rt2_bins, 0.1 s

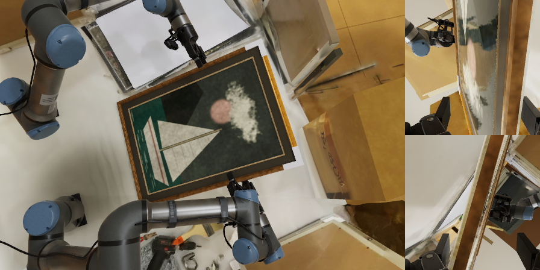R 711 -328 197, -6 96 -27, -62 18 76, 71. L 737 108 204, 15 -98 -14, 40 19 -89, 72. Camera 573 -352 1315, 6 18 -98, 95 -32 0

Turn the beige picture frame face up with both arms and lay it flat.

0 129 129 124 124 124 127 38 130 127 125 133 130 130 40
